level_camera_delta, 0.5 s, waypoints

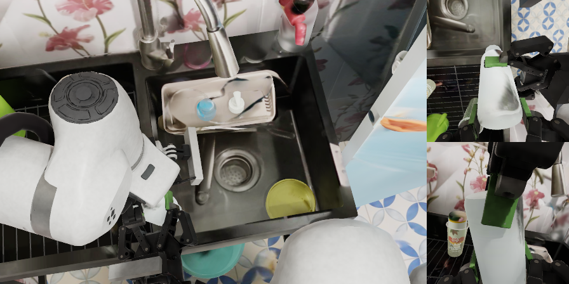R -110 880 243, -17 0 99, 93 -34 16, 60. L -131 812 228, 0 100 -3, 25 -3 -97, 59. Camera 1226, 0 93 37, 100 0 0

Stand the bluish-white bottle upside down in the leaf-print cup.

R502498489500500500527 L498498511500500499461
